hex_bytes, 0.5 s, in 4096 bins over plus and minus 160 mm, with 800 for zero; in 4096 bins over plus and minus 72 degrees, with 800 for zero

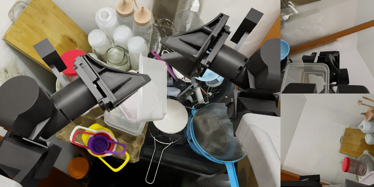R 50 338 301, -81 -10 57, 9 95 30, 74. L 3 325 217, 79 -9 61, 14 -94 -32, 5. Camera 729, -1 86 51, 100 1 0

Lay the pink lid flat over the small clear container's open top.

6BBADB5907327F78739DC92E7417F9A4476E9C7FFF
